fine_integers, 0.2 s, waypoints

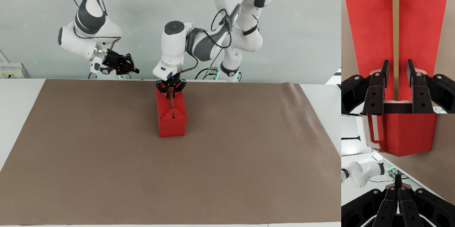R 302 -172 225, -9 81 -59, 5 -58 -81, 0. L 417 -11 179, 0 -1 -100, 9 -100 1, 30. Camera 1059 -56 891, -60 5 -80, 3 100 4
30196,-17182,22533,-21942,-1077,726,40,41720,-1057,17860,31314,1441,33,2971

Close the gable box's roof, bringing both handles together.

30342,-21395,25024,-21803,-1060,611,40,41742,-590,23225,31359,1506,2,3022
